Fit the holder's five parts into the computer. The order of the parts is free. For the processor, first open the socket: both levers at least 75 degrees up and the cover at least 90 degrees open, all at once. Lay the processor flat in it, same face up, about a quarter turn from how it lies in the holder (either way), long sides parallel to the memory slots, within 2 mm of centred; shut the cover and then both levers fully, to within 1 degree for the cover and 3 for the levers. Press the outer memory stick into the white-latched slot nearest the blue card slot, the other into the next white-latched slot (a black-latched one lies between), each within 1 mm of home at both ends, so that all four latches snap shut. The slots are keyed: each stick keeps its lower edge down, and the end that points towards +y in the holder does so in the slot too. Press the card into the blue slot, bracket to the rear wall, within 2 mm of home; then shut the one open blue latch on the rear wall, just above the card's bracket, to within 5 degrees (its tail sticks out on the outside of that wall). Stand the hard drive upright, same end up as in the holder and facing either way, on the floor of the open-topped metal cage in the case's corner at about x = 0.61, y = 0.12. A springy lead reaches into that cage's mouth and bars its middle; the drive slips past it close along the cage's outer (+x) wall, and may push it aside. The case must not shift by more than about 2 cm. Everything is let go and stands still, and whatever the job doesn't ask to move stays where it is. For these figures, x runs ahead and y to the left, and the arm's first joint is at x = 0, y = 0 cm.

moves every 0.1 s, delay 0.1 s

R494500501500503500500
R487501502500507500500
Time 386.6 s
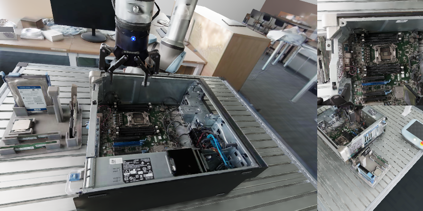C540 R494568345503600504599496515086

R469502506500517501500
R452503509500525502500
R432505513499536503500
R417506515499544503500
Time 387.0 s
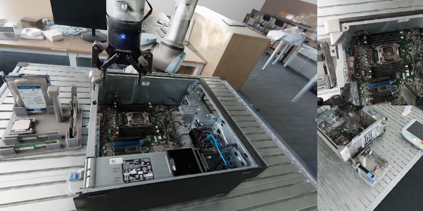C540 R486569347503600504600497500086

R406507518499550504500
R400507519499553504500
R397507520499555504500
R395508520499556503500
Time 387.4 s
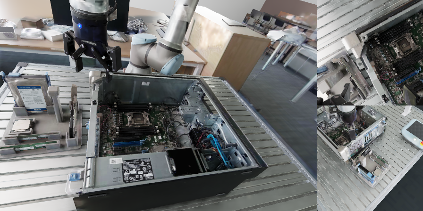C540 R463571351501600502591500460086

R394508521499556503500
R393507520499556504500
R400506519499552504500
R407506518499549504500
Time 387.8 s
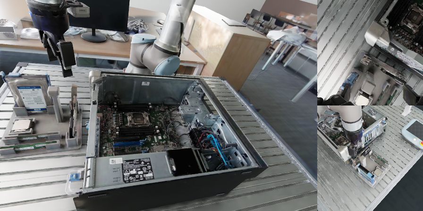C540 R438573356499600502563502423086

R426505515499539503500
R442503512500530502500
R462502508500520501500
R477501504500512501500
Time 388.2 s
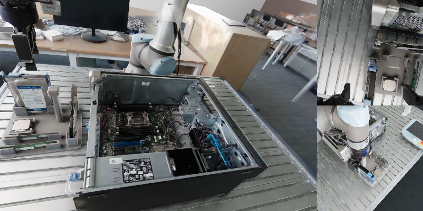C540 R421574360497600502536503407086

R487500502500506500500
R493500501500503500500
R496500500
hold
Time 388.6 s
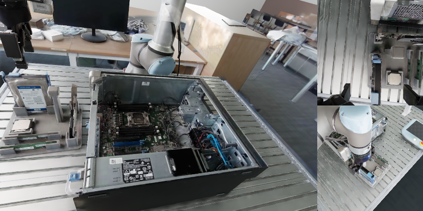C540 R418574360497600502531503405086

hold
hold
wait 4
R498509498499500500460
R496518497499499500460
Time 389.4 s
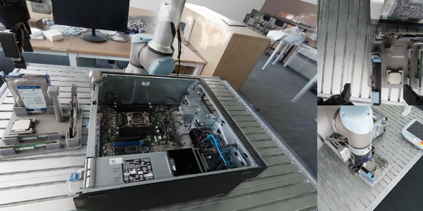C540 R418574360497600502531503405086

R494529495498499499460
R493538494
R494538495499498499467
R496535497499499499481
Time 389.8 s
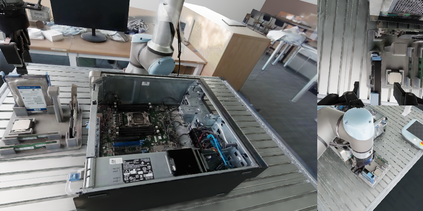C540 R416580359498600501531501405053

R498525498499499499494
R499517499500499499494
R500510500500500500464
R500505500500500500465
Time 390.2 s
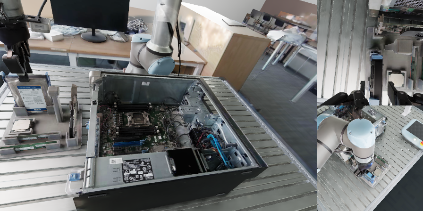C540 R415586358499600500532501405040

R500503501500500500465
R500502501500500500465
R501502501500500500477
R501501501500500500483
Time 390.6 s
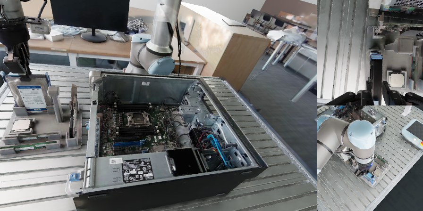C540 R415587358498600500532500405022

R501501501500500500483
R501501501500500500483
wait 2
R501495501
R501488501
R501475501
R500462500
R500447500
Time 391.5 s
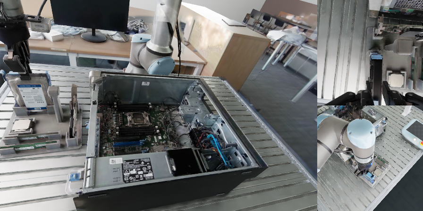C540 R415584358499600500532500405022

R500436500
R500422500
R500411500500501501490
R506410498
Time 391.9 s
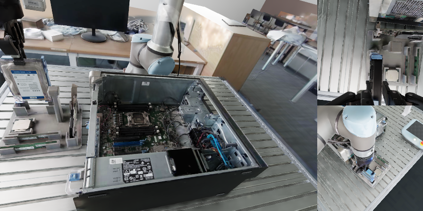C540 R415568358499600500532500405022

R511413497500502502490
R525423492
R537433488
R555445482499501502490
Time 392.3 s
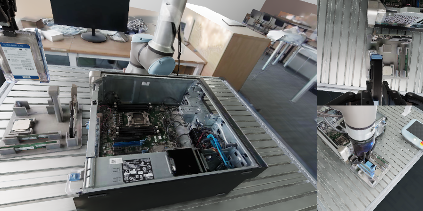C540 R418548357498600500530501405022

R570455476
R586468471499502502490
R598478467
R605486465
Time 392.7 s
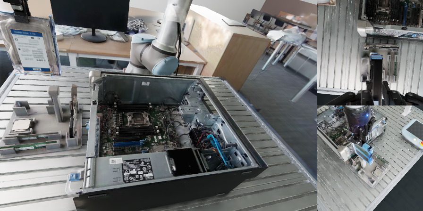C540 R435538351497600500529501404022

R608492464499502502490
R610496464
R610498465
R610499465500501501490
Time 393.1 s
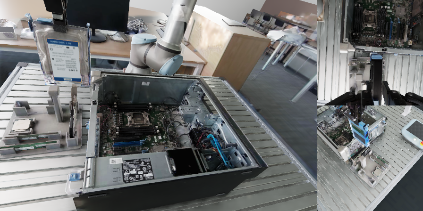C540 R458536342496600499528501404022

R610499465500501501490
R609499464500502501490
R609500464
R609500464499502502490
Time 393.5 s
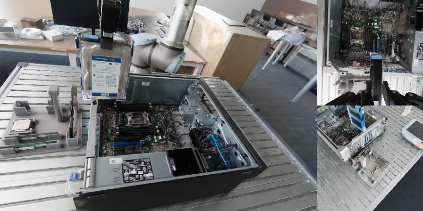C540 R487536332495600499526501404022

R609500464
R610500464
R610499464499501502490
R610499464
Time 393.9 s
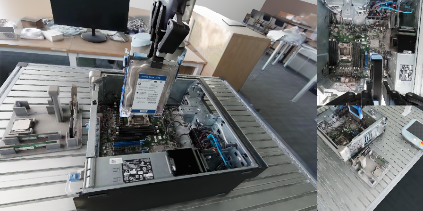C540 R510536324494600499525501403022

R610500464500502501490
R610503464
R611505464500502501490
R603511467
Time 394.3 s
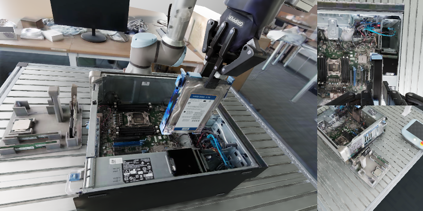C540 R536536314493600499524501403022

R596516470
R576517477
R558516483
R538512490
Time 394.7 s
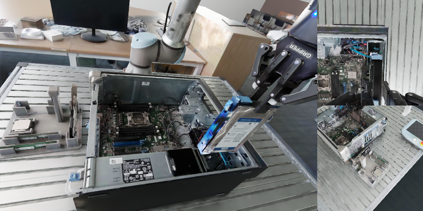C540 R560540306492600499523501403022

R523507494
R512504497
R506501498
R503500499
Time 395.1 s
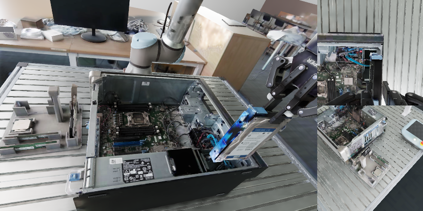C540 R565542305492600499522501403022

R502500499
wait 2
R502502500
R501505500
R501509500
R501513501499499500490
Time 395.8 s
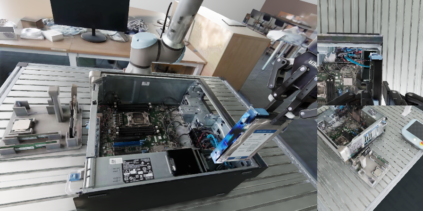C540 R565543304492600499523501403022

R501514501
R501513501
R500511502
R500510502
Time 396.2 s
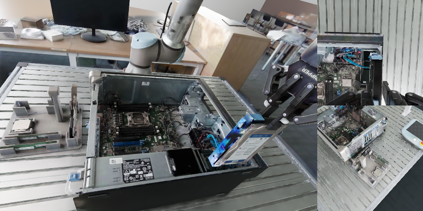C540 R566546304492600499523501403022

R501508502
R503506502
R504504502
R504503502
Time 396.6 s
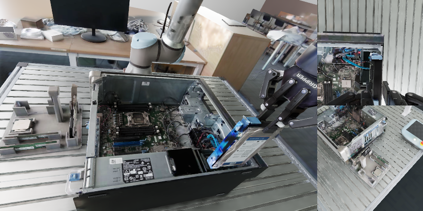C540 R566549304492600498523500403022

R503504502
R502504501
R502505501
R501506501
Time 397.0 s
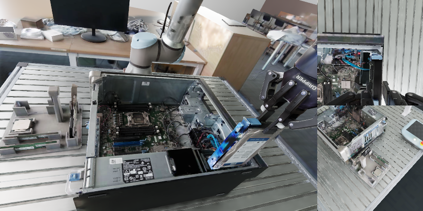C540 R566549305492600498523500403022

R501506501
R501507501
R501505502
R501504502
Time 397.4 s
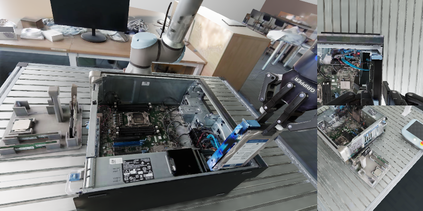C540 R567550304492600498523500403022

R500503502
R500502502
R500502502
R500501502
R500501502
R500501502
R499506502500500499490
R498511502499500498490
R496516502499500497490
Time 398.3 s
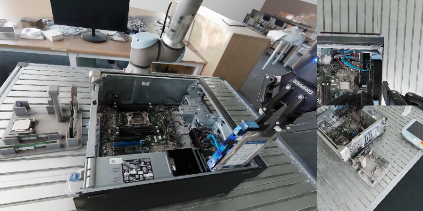C540 R567551304492600498523500403022

R494520502499500496490
R493524502499500496490
R493527501499500495490
R494531501499500496490
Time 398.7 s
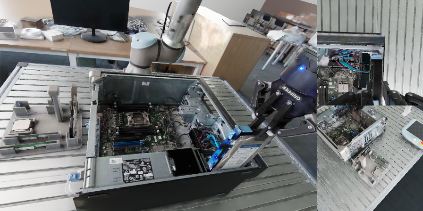C540 R565557305496600497523498403022

R495534500499500497490
R497538500
R498542500
R498546499
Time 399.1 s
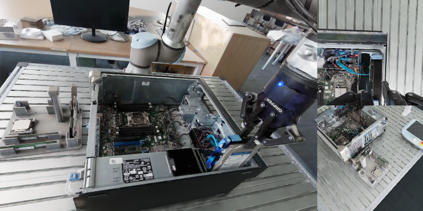C540 R564565305498600496523496403022

R498549499
R499545500
R499540500
R499533501
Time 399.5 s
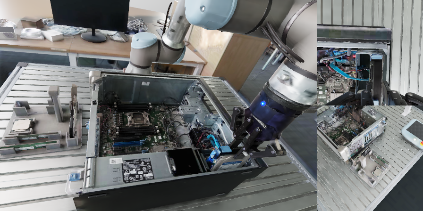C540 R564576305498600496523496403022

R499529502
R499523502
R499518502
R499514502
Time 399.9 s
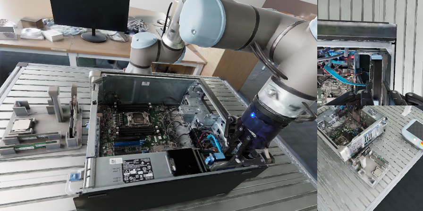C540 R564582305498600495523496403022

R499510502
R500507502
R500505502
R500504501
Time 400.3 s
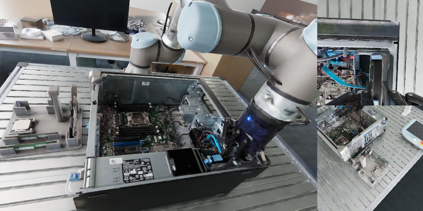C540 R564584305498600495523496403022

R500503501
R500503501
R500502502
R500502502
R500502502
R500502502500500500514
R500502502500500500507
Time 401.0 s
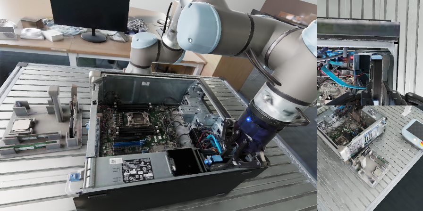C540 R564584305498600495523496403022

R500502502501500500507
R500502502501500500507
R500502502
R500501501
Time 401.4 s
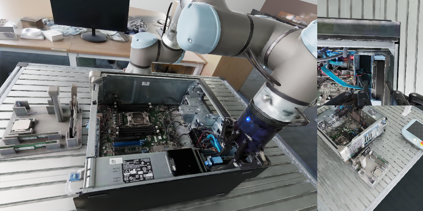C540 R564584305498600495523496403029

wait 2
R500497499
R500493498
R501482497
R501472495
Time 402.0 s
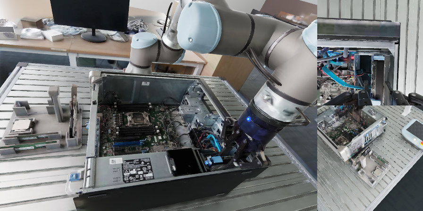C540 R564584305498600496523496403029

R493463505501500500540
R484456515501500500540
R467464536501500500540
R452474553501500500540
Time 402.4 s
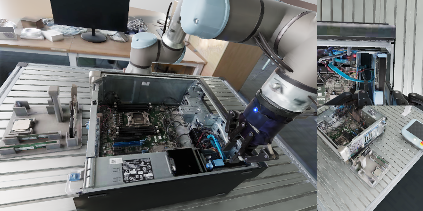C540 R563576306498600497523497403035

R441486568501500500540
R434493576501500500530
R431497581501500499517
R429499582501500499517
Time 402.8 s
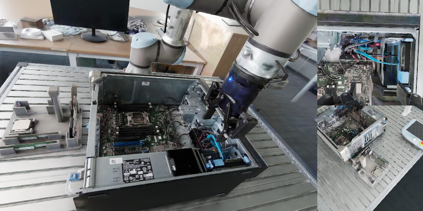C540 R550571320498600498523498403074

R429500583501500499507
R429501584
R433508580
R436514576
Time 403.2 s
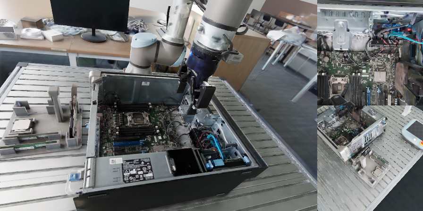C540 R531571343499600499523499403086

R445528565
R452539556
R463557543
R471571532
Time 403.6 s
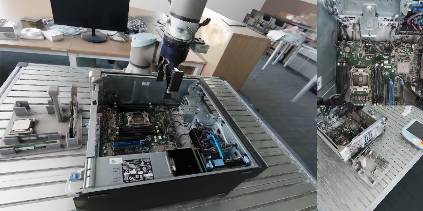C540 R518578358499600499523499403086

R479582521
R485589513
R490578508
R494564505
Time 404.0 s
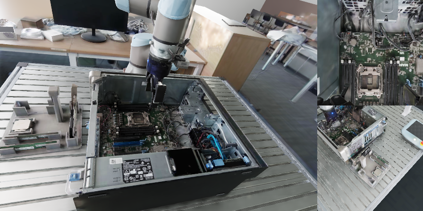C540 R513598363499600499523499403086

R497543504
R498526503
R499514502
R499507501
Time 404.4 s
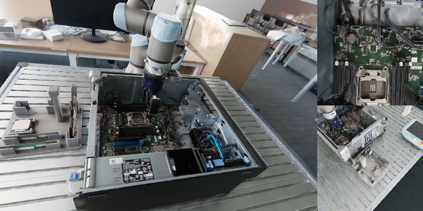C540 R512607364499600499523499403086

R500503501
hold
hold
hold
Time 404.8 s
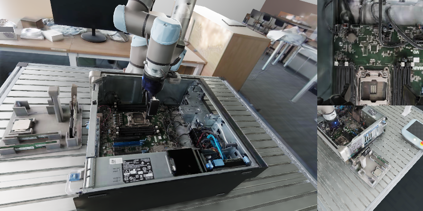C540 R512608364499600499523499403086

hold
R499509500
R498518501499499499500
R497528501
R496534502498499499500
R497531502
R498527501
